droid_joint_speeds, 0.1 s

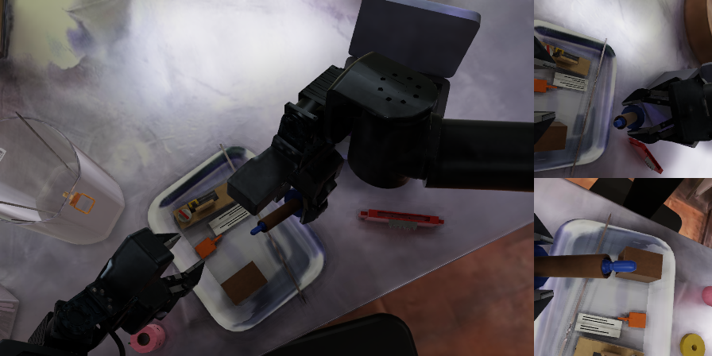R joints -50 -33 78 -102 7 33 81, 335 -51 102, -35 20 -91, 82 53 -20, 43. L joints 16 39 -16 -148 -2 65 -44, 297 116 158, 32 -60 -73, -88 -47 0, 39. Camera 206 25 1006, 19 -5 -98, -26 -97 0

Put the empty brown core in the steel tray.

[0.00, 0.00, 0.00, 0.00, 0.00, 0.00, 0.00, 1.00, 0.05, -0.19, -0.10, 0.02, 0.04, -0.33, 0.06, 0.67]
